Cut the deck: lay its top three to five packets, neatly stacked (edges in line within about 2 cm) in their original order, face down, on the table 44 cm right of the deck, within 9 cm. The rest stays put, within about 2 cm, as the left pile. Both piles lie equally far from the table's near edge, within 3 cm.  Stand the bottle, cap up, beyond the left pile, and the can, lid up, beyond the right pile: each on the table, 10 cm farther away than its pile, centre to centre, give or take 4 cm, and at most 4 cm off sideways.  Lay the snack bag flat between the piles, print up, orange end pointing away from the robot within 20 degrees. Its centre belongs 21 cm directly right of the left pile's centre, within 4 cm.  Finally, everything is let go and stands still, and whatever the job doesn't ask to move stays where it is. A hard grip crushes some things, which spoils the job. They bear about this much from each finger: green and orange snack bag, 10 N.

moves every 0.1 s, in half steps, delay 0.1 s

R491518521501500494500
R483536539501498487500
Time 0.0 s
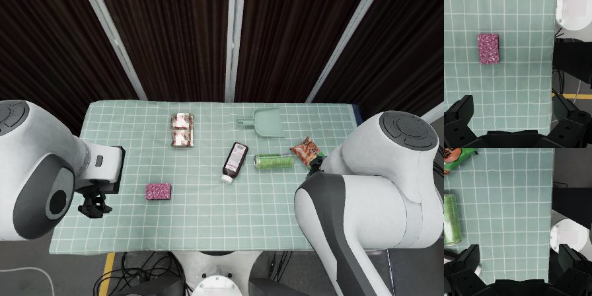C565 R560650284499600497501497400085e559563169 L434649286502600497502497400085e434563169

R474554560502498481500
R470570571499498478500
R470576577498500476500
R478558561498500482500
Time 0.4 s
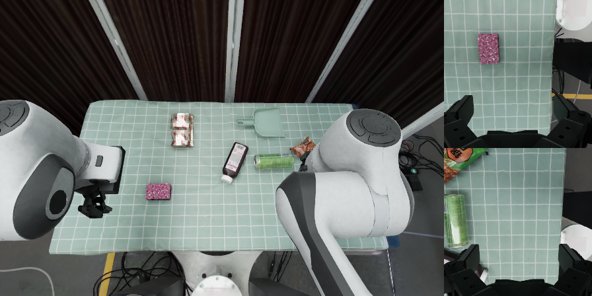C565 R556655291506600499502499400085e558560175 L434649286502600497502497400085e434563169

R479556565498500482500
R478556569500500482500
R476562578501500477500
R479554565500500482500
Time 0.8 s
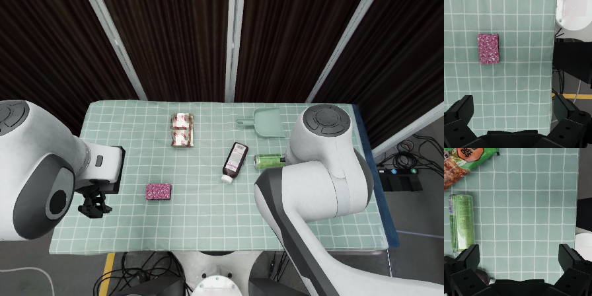C565 R553663298515599499503499400085e556557188 L434649286502600497502497400085e434563169

R477558567498500482500
R479562573500500482500
R477566582501500479500
R480558569500502484500
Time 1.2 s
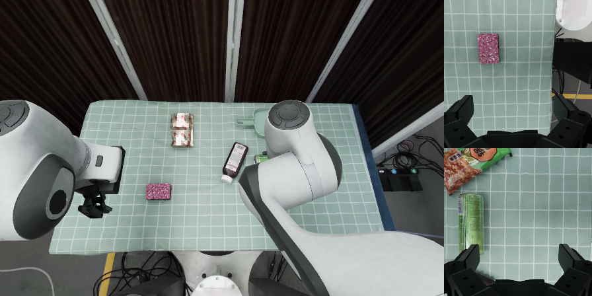C565 R549670306524597500504499400085e555555201 L434649286502600497502497400085e434563169

R476564570500502484500
R475568574500500484500
R472572581502500481500
R475562566501500485500
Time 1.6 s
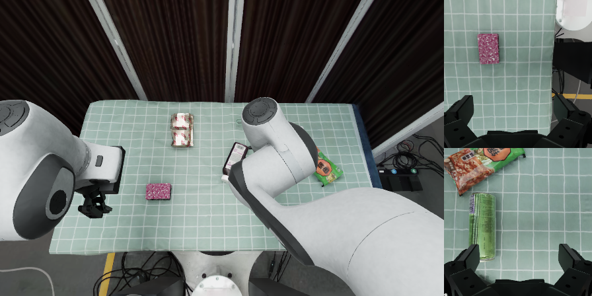C565 R546677315533594501504499400085e554556216 L434649286502600497502497400085e434563169

R475568566501500485500
R476568561500500484500
R475566560502500483500
R476560553500502484500
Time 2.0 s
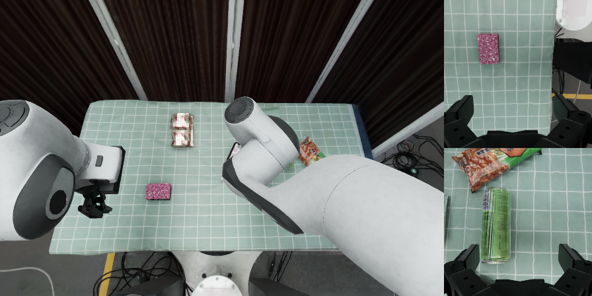C565 R543685323539592502506500400085e554560229 L434649286502600497502497400085e434563169

R481546540499502488500
R486538534499502488500
R491532531500502490500
R494530526500502490500
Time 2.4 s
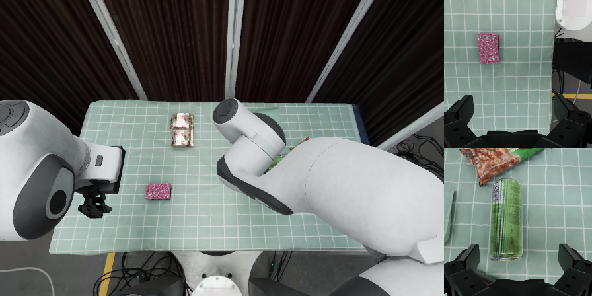C565 R540691328543590502506500400085e553564239 L434649286502600497502497400085e434563169

R496528524500502490500
R495528520500502490500
R497526519500502490500
R497526519502500489500
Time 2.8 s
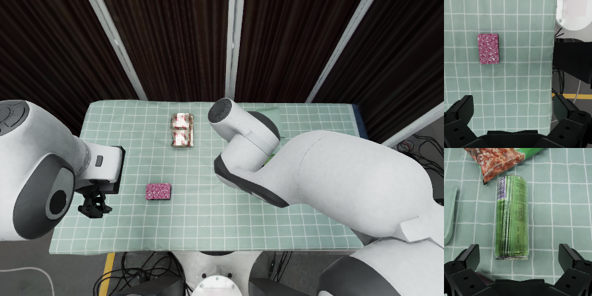C565 R539694330546589502506500400085e552566243 L434649286502600497502497400085e434563169

R498524519502500489500
R499520515500502492500
R501516512501502494500
R502510510
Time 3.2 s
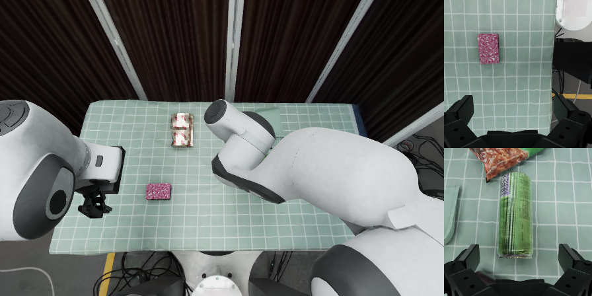C565 R538696332548588503506500400085e551568246 L434649286502600497502497400085e434563169

R504508509
R504508507
R503508505
R503508505
R503508505
R503508505
R503508505
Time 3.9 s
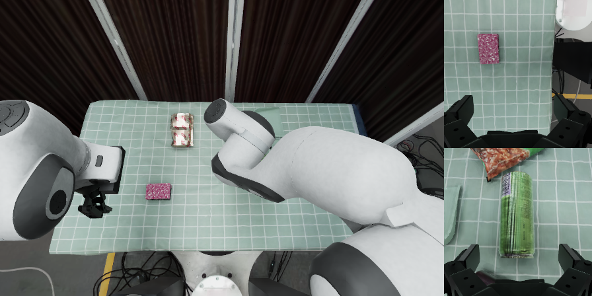C565 R538696332548588503506500400085e551568246 L434649286502600497502497400085e434563169

R503508505
R501508504
R500504502
R500502502
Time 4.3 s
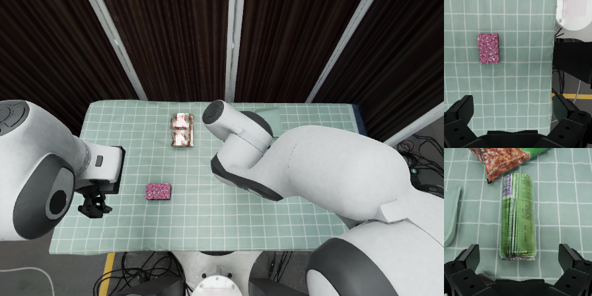C565 R539697333550587503505500400085e551569247 L434649286502600497502497400085e434563169

hold
hold
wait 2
R515520501
R529542501
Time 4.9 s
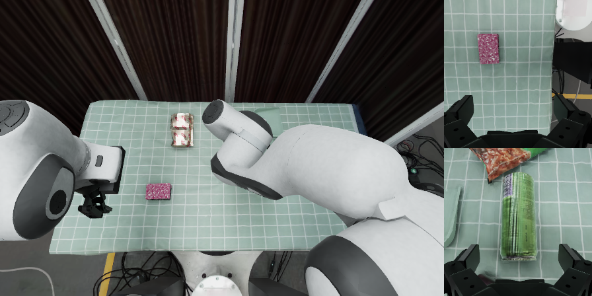C565 R539698333550587503505500400085e551569248 L434649286502600497502497400085e434563169

R542564502
R542574502
R535574502
R527562500501498506500
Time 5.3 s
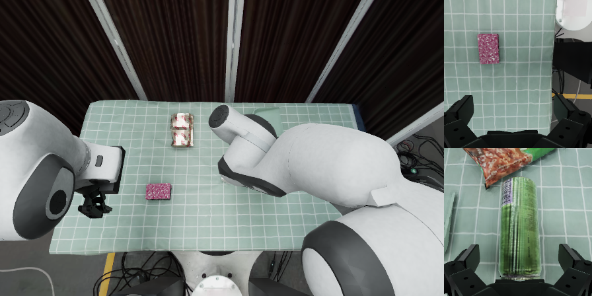C565 R545705334552585502505499400085e551572252 L434649286502600497502497400085e434563169

R514542499501498506500
R510532500501498506500
R506526501502498508500
R506524501502498508500
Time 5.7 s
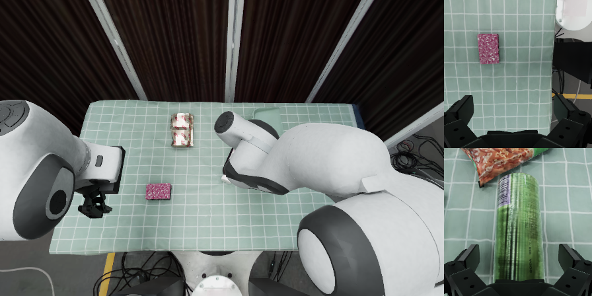C565 R549711333553585501505498400085e552575256 L434649286502600497502497400085e434563169

R508524500502498508500
R508524500502500508500
R508524500502500508500
R506524501504500507500
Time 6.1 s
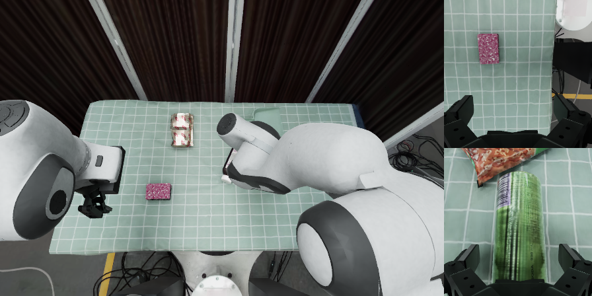C565 R550714334552585501505498400085e552576257 L434649286502600497502497400085e434563169

R504522501504498507500
R502516500501498506500
R500512498501500506500
R498508499502500508500
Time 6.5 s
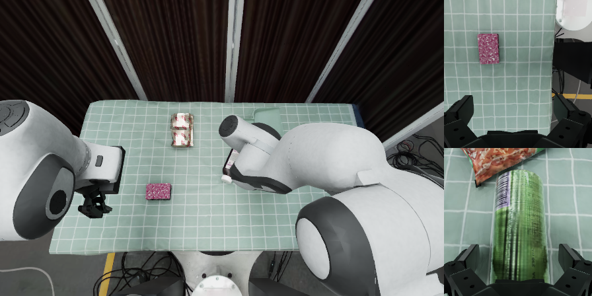C565 R551716334552585502506499400085e552577258 L434649286502600497502497400085e434563169

R496506501502500508500
R496504501502500508500
R496504501502500508500
R496504501502500508500
R496504501502500508500
R496504501502500508500
R498504499
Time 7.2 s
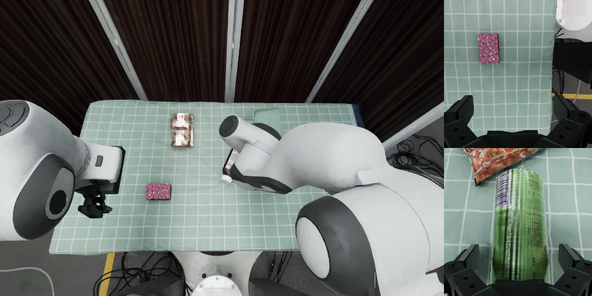C565 R551716334552586502505499400085e553577258 L434649286502600497502497400085e434563169

R499504496
R498502492
R496502491
R496500493
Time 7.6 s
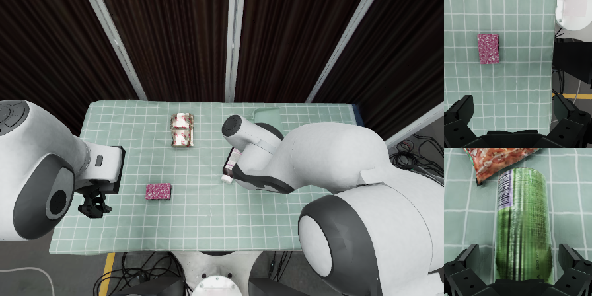C565 R552717335550587503505500400085e553577258 L434649286502600497502497400085e434563169

R496500493
R496500493
R496500493500498500460
R496500493500498500460
R496498493500498500460
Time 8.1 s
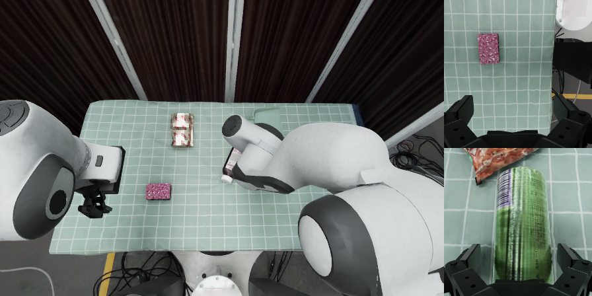C565 R551717334550587503505500400077e553577258 L434649286502600497502497400085e434563169

R497498495500498500460
R497496497500498500460
R497496497500498498460
R497496497500498498460
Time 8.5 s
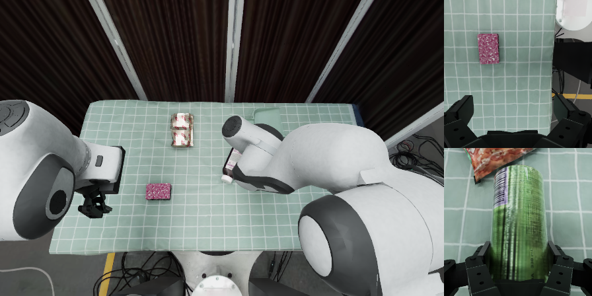C565 R551717334549587503505500400056e553577258 L434649286502600497502497400085e434563169

R497496497500498498460
R497496497
R497496497
R497496497
R499496496
R501470498500500502490
